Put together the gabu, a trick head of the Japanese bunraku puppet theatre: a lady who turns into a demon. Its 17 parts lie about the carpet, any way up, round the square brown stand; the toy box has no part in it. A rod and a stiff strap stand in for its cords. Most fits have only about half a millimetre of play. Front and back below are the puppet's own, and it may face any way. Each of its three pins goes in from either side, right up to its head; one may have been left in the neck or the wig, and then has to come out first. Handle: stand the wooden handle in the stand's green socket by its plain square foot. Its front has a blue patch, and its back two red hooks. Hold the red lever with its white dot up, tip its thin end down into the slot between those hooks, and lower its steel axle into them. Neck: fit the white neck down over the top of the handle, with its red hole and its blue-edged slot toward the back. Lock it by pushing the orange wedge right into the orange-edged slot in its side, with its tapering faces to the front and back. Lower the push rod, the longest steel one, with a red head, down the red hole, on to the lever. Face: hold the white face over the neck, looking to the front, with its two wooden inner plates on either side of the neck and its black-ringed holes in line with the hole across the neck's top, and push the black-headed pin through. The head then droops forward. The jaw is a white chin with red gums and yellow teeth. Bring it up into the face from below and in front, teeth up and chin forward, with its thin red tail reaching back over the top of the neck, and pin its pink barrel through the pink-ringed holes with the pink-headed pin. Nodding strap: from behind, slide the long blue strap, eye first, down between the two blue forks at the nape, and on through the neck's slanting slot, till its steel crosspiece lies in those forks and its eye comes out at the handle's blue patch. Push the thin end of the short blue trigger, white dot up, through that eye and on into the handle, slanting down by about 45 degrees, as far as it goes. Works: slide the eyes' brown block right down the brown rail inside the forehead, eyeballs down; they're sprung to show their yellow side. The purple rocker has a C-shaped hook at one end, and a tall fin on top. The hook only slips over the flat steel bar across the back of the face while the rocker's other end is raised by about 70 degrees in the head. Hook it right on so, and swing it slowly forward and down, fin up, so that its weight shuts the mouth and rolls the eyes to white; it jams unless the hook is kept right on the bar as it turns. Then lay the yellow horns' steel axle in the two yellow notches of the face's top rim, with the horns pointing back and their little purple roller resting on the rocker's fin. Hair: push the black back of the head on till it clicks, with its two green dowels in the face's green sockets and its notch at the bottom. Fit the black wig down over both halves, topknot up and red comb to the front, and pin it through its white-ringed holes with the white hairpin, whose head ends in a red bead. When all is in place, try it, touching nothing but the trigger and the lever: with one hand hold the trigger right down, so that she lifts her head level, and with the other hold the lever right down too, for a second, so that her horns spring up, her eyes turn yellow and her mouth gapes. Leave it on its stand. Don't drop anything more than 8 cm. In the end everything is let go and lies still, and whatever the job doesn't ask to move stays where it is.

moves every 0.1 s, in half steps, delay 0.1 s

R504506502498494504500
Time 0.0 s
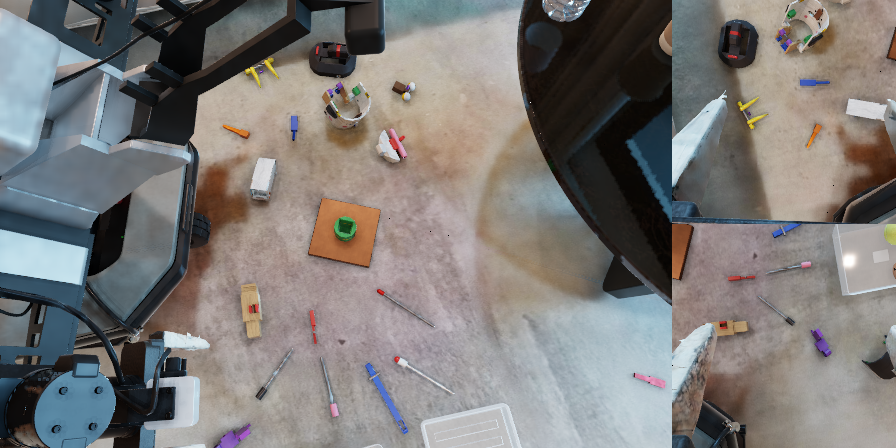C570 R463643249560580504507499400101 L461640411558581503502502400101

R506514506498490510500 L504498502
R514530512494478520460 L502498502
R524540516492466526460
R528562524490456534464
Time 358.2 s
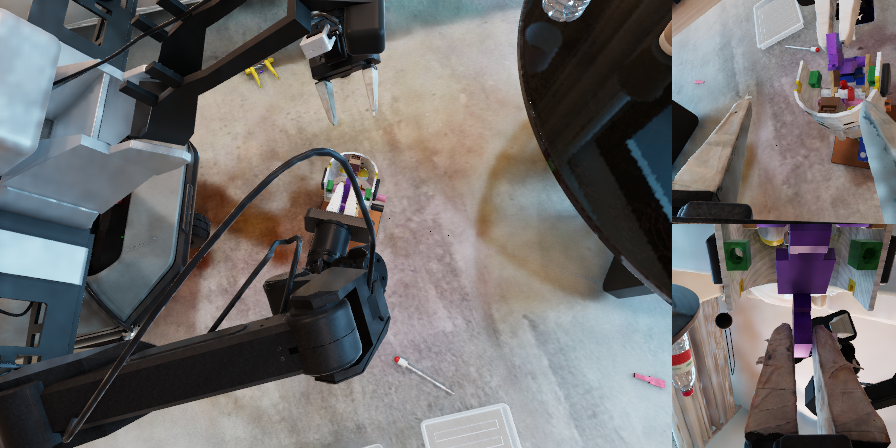C570 R507676331521524595402501521010 L508662356521537410411547499069

hold
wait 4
R500500498500502502492
R500500496
R502502498
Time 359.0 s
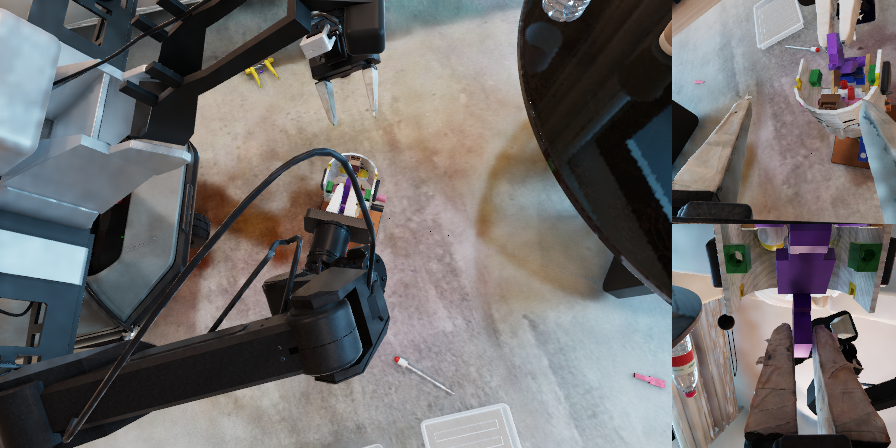C570 R507677331521524595402500522010 L508662356521537410411547499069

R504502500500502500492
R504500500
hold
hold
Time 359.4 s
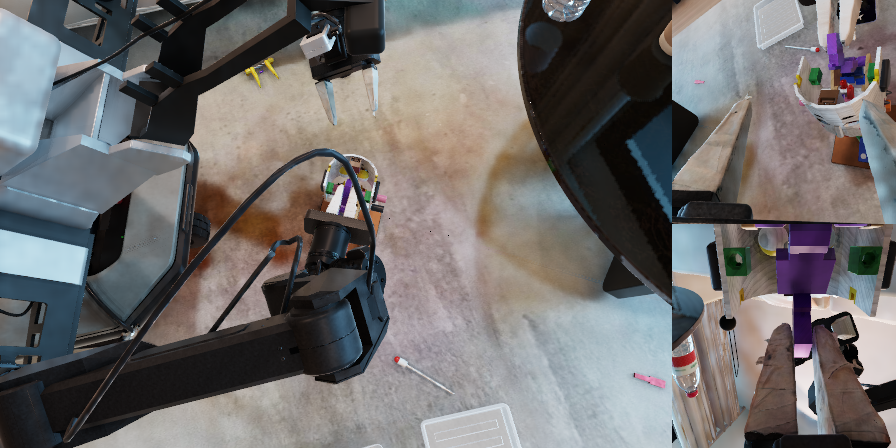C570 R507677330522525594403500522010 L508662356521537410411547499069

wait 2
R502496498
R502494496
R502496498
R502502502
R500502504
R498502504
R496498502
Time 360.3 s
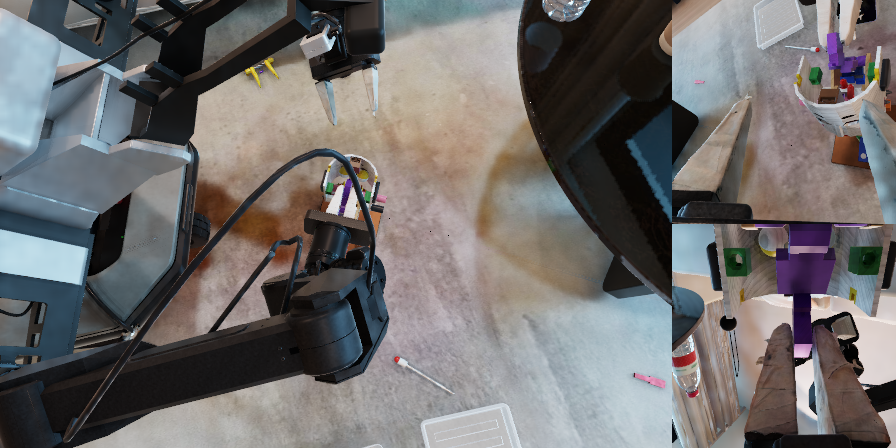C570 R507677330522525594403500523010 L508662356521537410411547499069

R496496500
R500496500
R504496500
hold
hold
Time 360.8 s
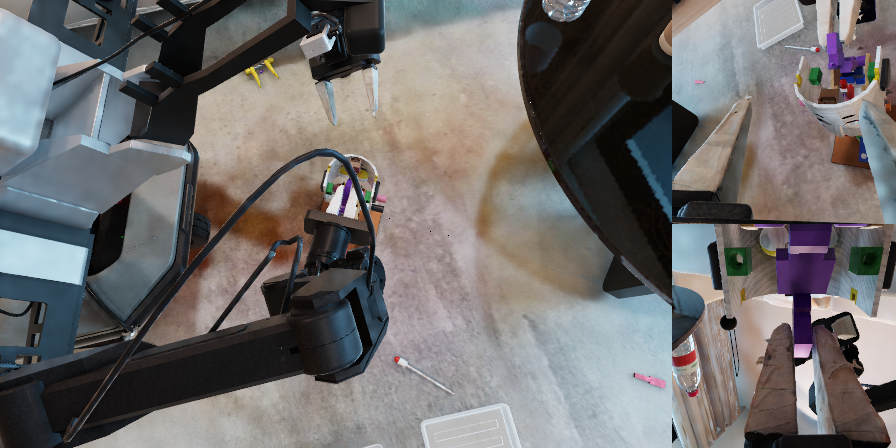C570 R507677330522525594403500523010 L508662356521537410411547499069

hold
hold
hold
hold
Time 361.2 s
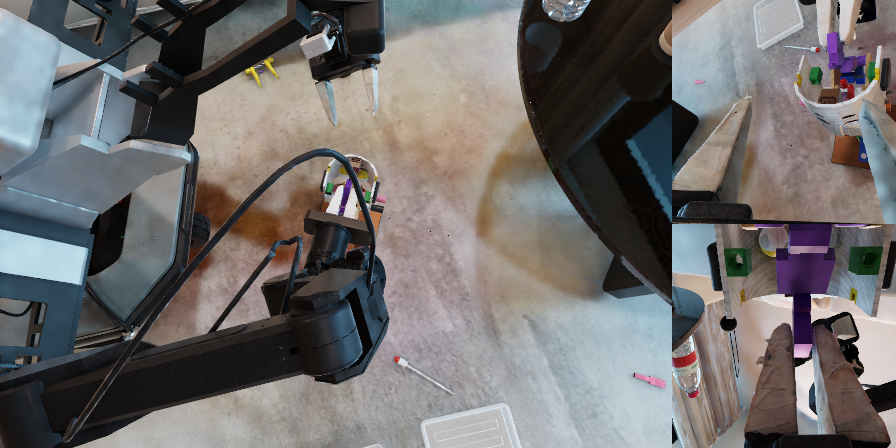C570 R507677330522525594403499523010 L508662356521537410411547499069

R498498498
R498498494
R502498496
R504502500502500500492
R504502502
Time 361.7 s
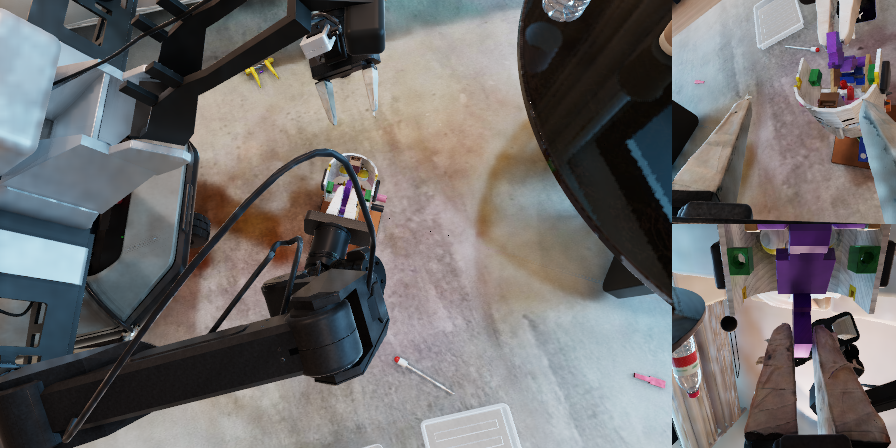C570 R507677330522525594403499523010 L508662356521537410411547499069

R502504504
R496504504
R492504502
R492498500
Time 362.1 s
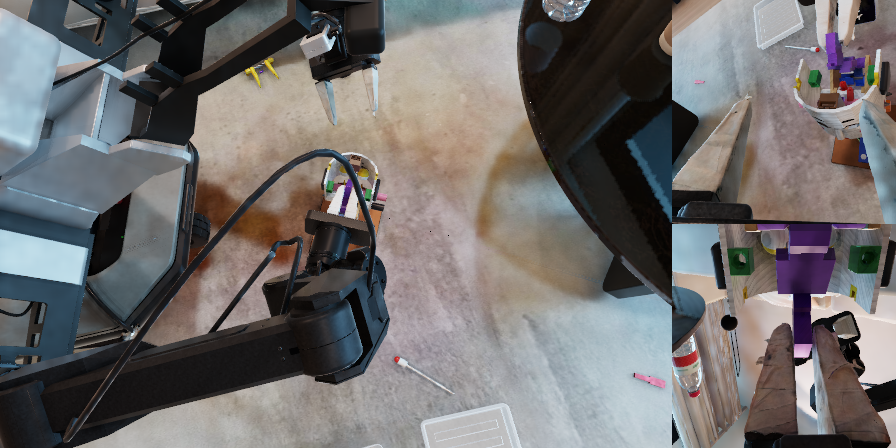C570 R507677330522524594403499523010 L508662356521537410411547499069

R494496496
R500496498
R504498500
R504498500
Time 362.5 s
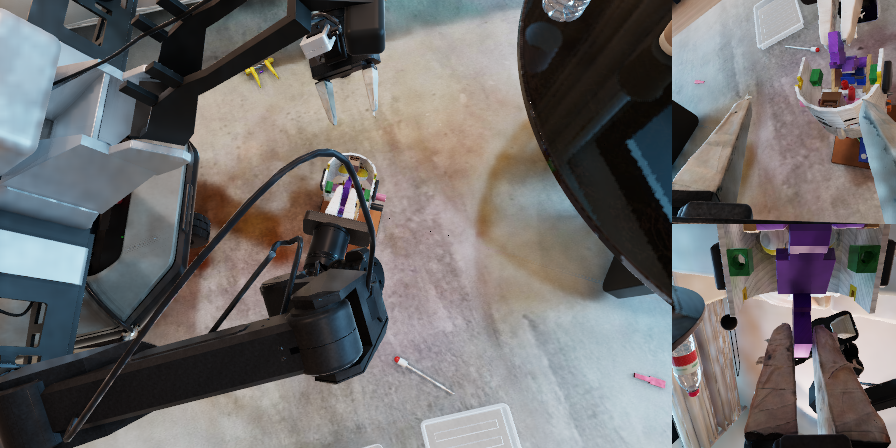C570 R506677330522525594403499523010 L508662356521537410411547499069

hold
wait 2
R500502504
R498506508498500498492
R498504510
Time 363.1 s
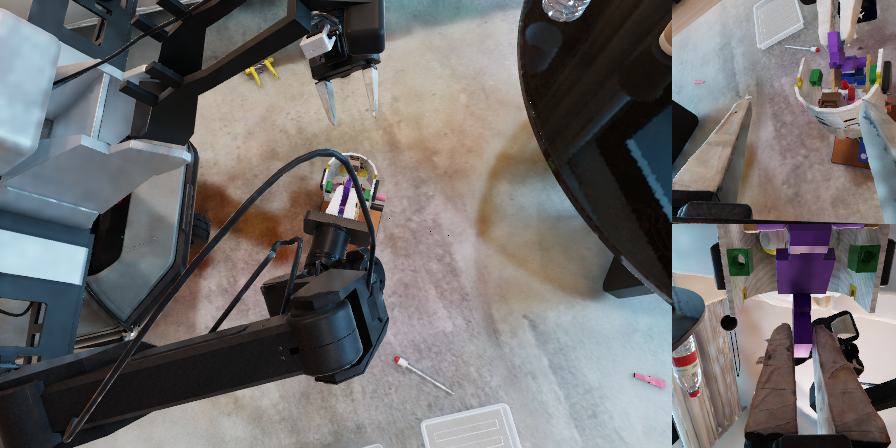C570 R507677330522525594403499523010 L508662356521537410411547499069

R498502510498498496492
R494500506
R492500502
R492498500
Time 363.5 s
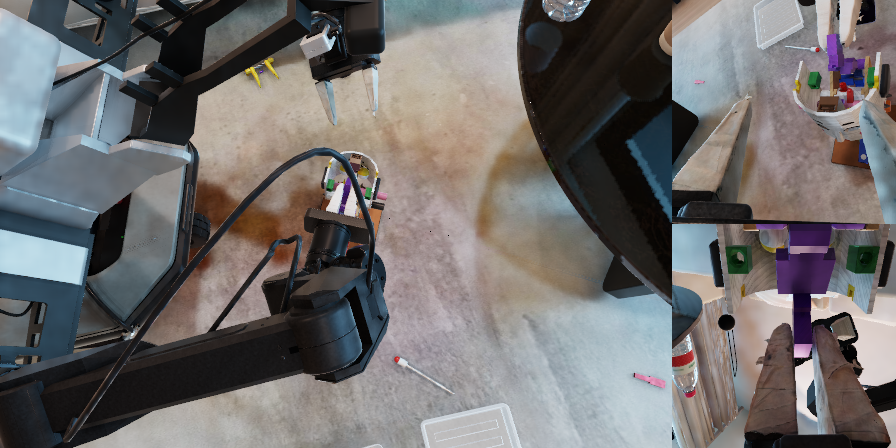C570 R507677331522525594403501522010 L508662356521537410411547499069

R494496498
R494496498
R498496496
R502496498
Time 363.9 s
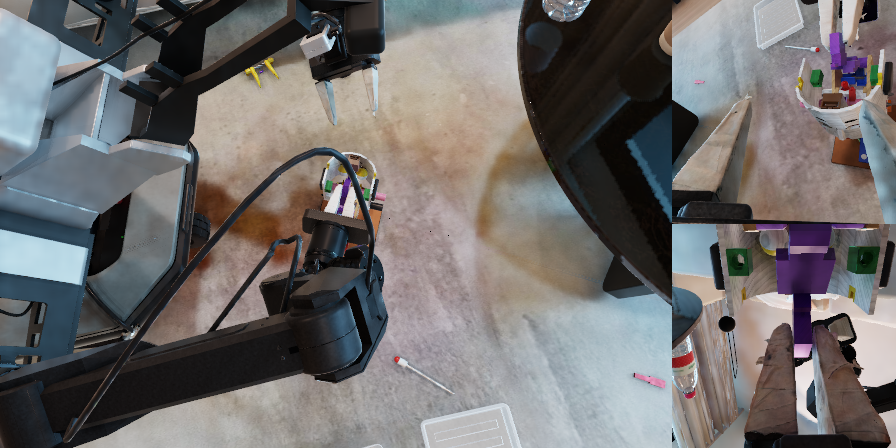C570 R506677330522525594403500523010 L508662356521537410411547499069

R506496500
R506502502
R504506502
R498504502
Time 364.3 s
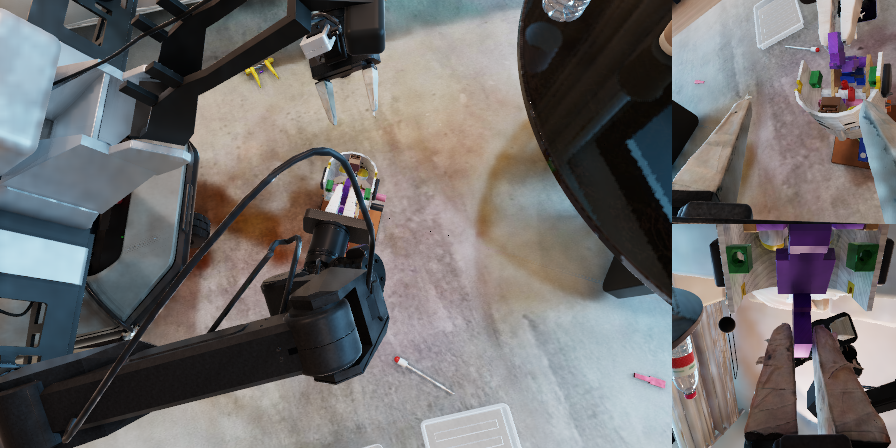C570 R507677331522526594403500522010 L508662356521537410411547499069

R494502502
R492502502
R496500502
R496500502
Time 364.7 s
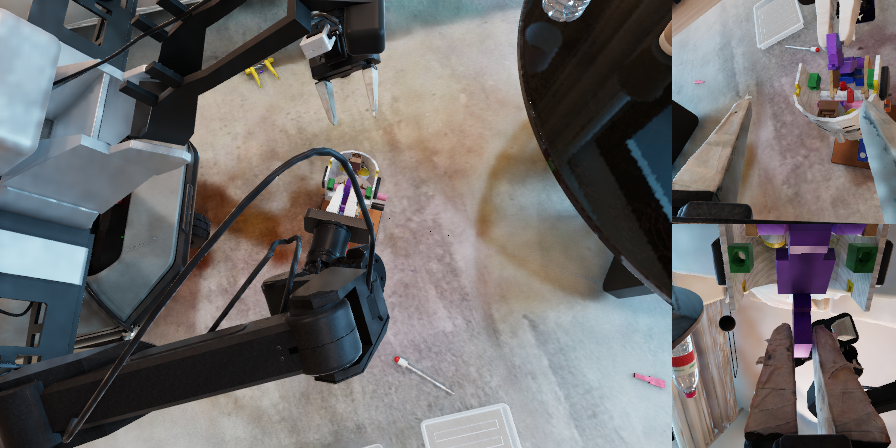C570 R507677331522525594403501523010 L508662356521537410411547499069

R496500502
R496500502
R496500502
hold
hold
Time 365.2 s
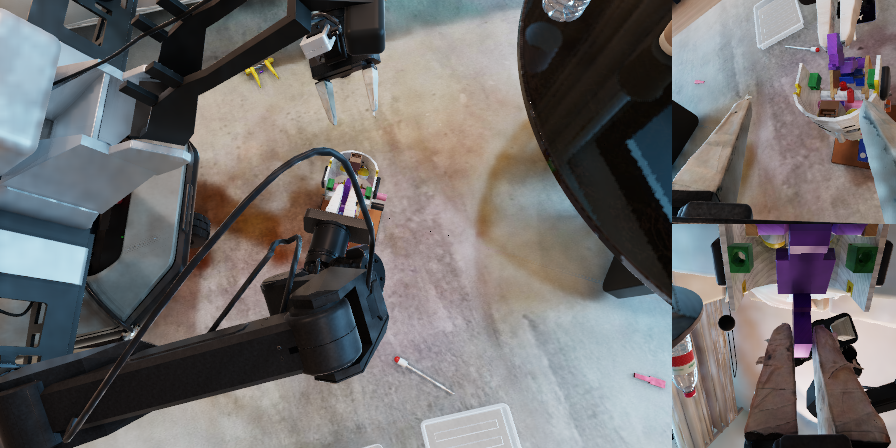C570 R507677331522525594403501523010 L508662356521537410411547499069

R500498502
R504496502502500500492
R504496502504500500492
R504496502
R502496500504500502492
R504496500
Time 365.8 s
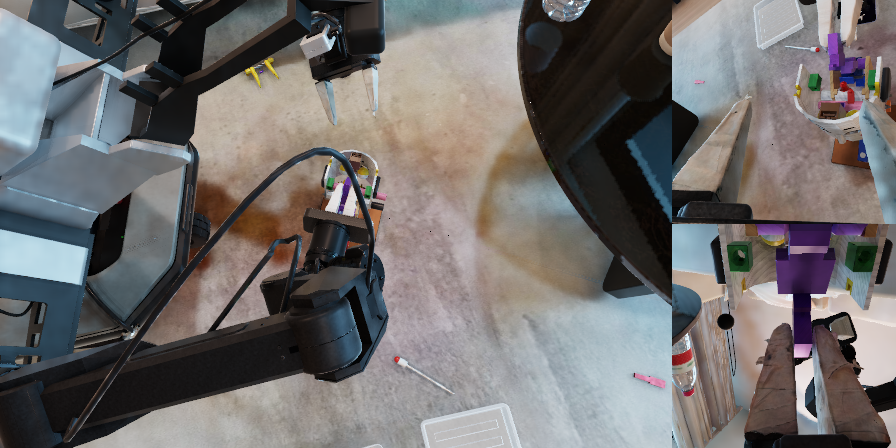C570 R506676331522524594403501522010 L508662356521537410411547499069

R504498500
R504498500504502500492
R506496500
R504498500
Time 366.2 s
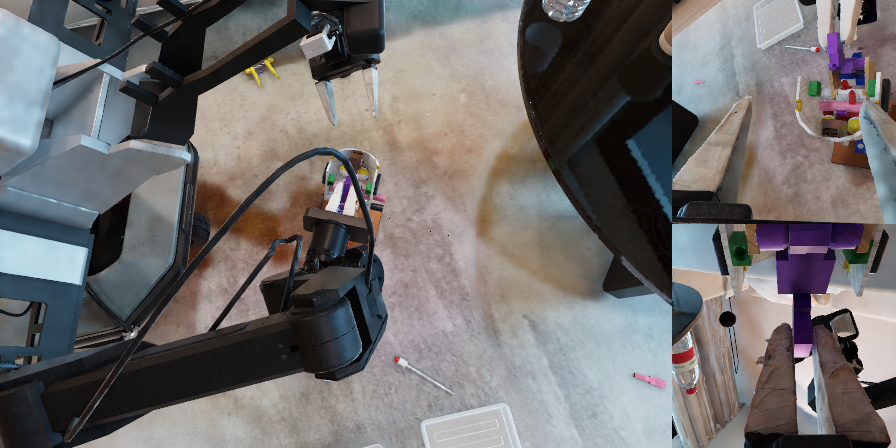C570 R506676331522523595403500523010 L508662356521537410411547499069

R504498500
R504498500
hold
hold
hold
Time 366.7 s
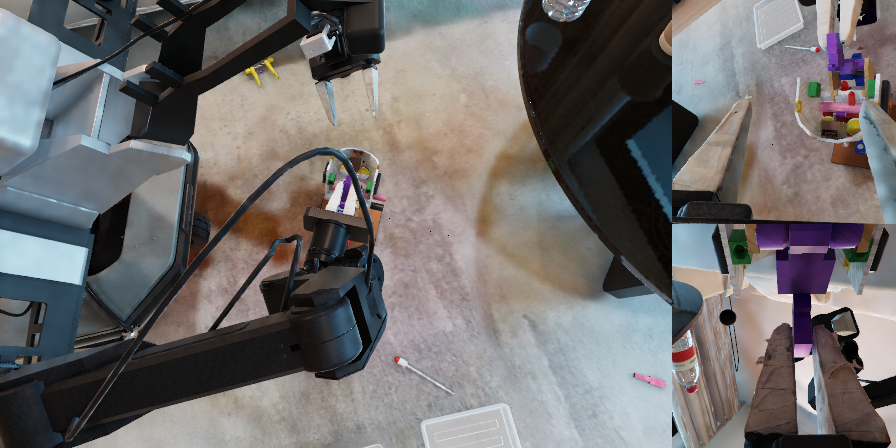C570 R507676331522522595403500523010 L508662356521537410411547499069

R502502502492500502492
R504504506484502502492
R504504510478502502492
R500504512478502504492
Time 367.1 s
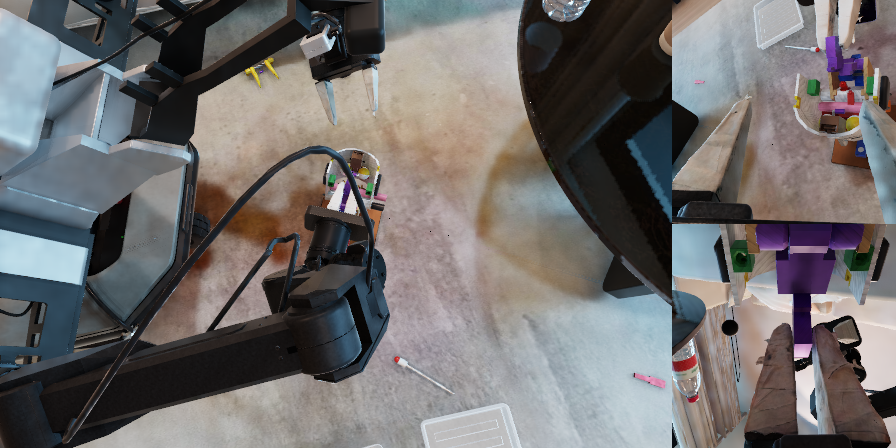C570 R507677332523531592403500524010 L508662356521537410411547499069

R502506512476502506492
R502504514474500506492
R502504516472498506492
R502502516474498506492
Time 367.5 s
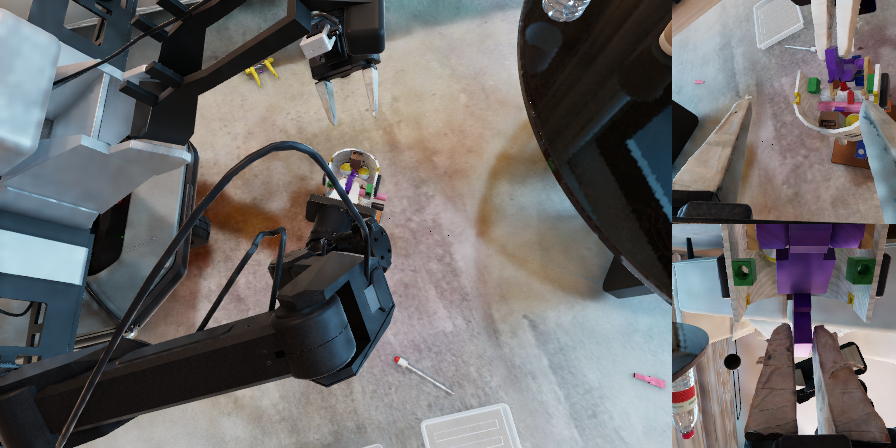C570 R508679334521549585403500525010 L508662356521537410411547499069

R502502516474500504492
R502504514474500504492
R502504516474498506492
R502504514474498506492
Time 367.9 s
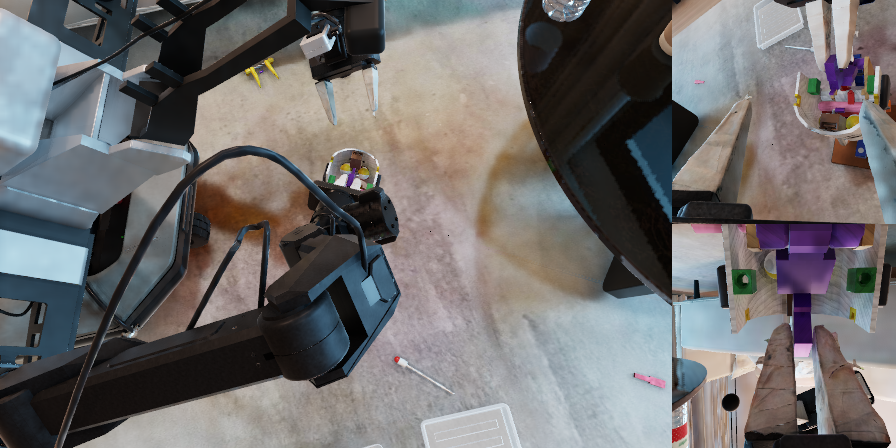C570 R508680336519565574403500525010 L508662356521537410411547499069

R502506516474500506492
R500510514474500506492
R500510514474498506492
R498512512474498506492
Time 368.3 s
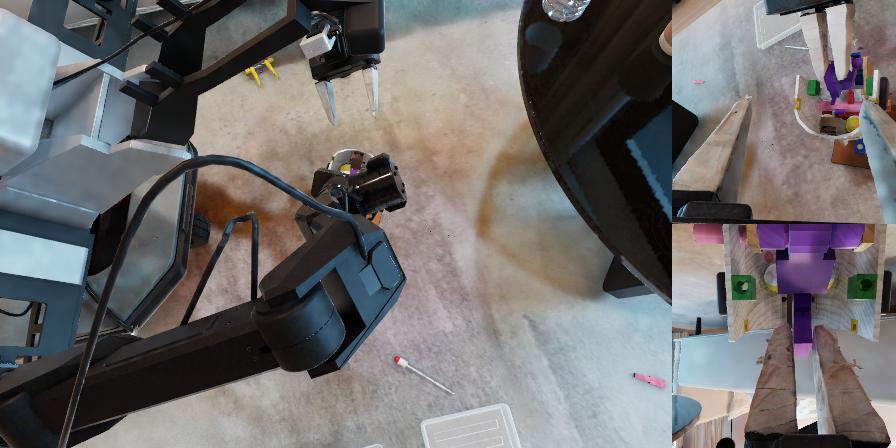C570 R509682338516578560403500525010 L508662356521537410411547499069

R500512514474500506492
R500512512472500506492
R498512512474498506492
R498512512474498506492
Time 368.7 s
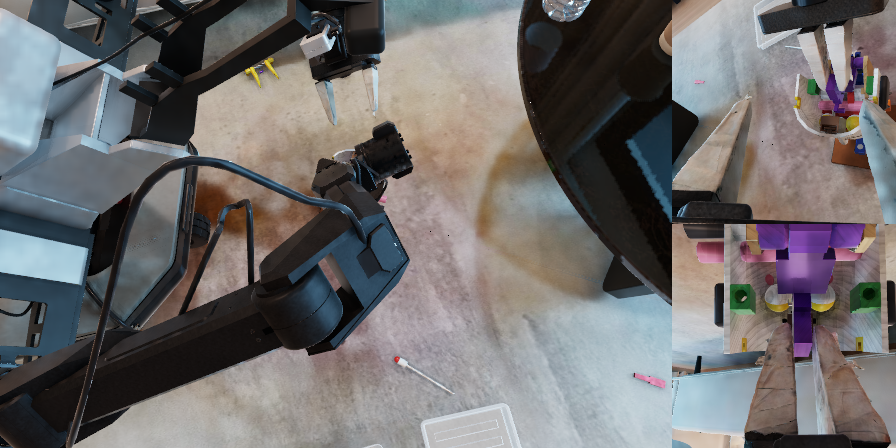C570 R509684340512589544403500525010 L508662356521537410411547499069

R500514510474498506492
R498514510474498506492
R498514510474498506492
R498514510476498506492
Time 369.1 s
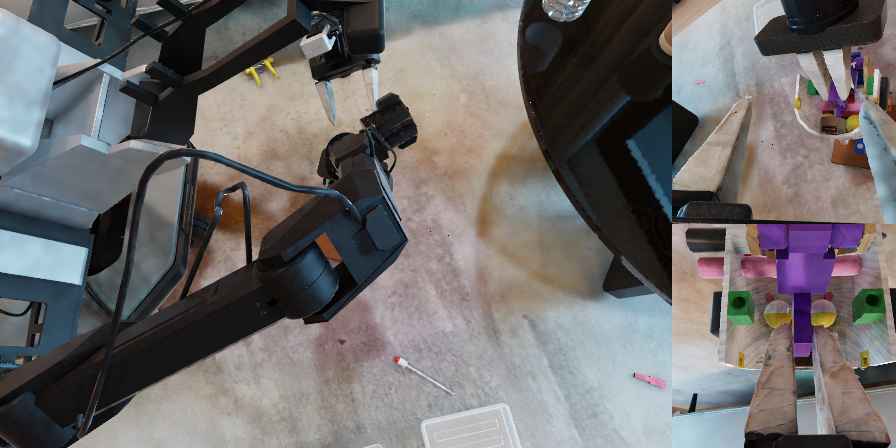C570 R509687340507596527403500525010 L508662356521537410411547499069

R498510508482498504492
R498506506488498502492
R498504504494500500492
hold
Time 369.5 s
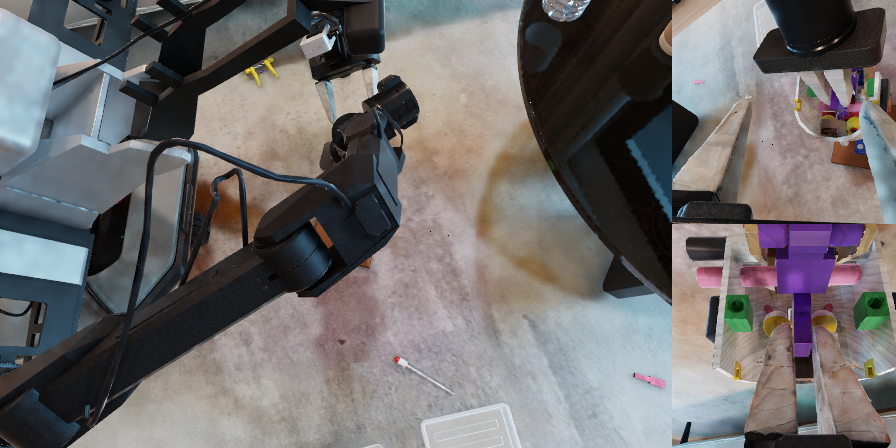C570 R510688341505598518403500525010 L508662356521537410411547499069

hold
hold
hold
hold
